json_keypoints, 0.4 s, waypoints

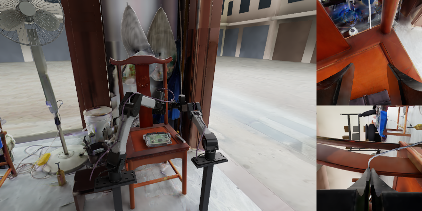R 635 -191 567, 43 90 -1, -1 0 -100, 1. L 446 -103 587, 83 -35 -44, -39 -92 -1, 48. Camera -738 280 1094, 90 -28 -34, -30 -95 0
{"right": {"points": [582.6, -299.6, 567.5, 634.6, -191.4, 577.4, 634.5, -191.4, 556.3]}, "left": {"points": [346.3, -61.0, 639.2, 432.6, -133.9, 586.4, 459.2, -71.5, 587.3]}}

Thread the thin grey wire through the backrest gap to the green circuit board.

{"right": {"points": [581.5, -295.3, 562.0, 629.6, -185.3, 571.2, 629.1, -185.2, 551.2]}, "left": {"points": [345.6, -62.8, 640.0, 432.8, -135.4, 588.5, 458.9, -73.2, 589.1]}}
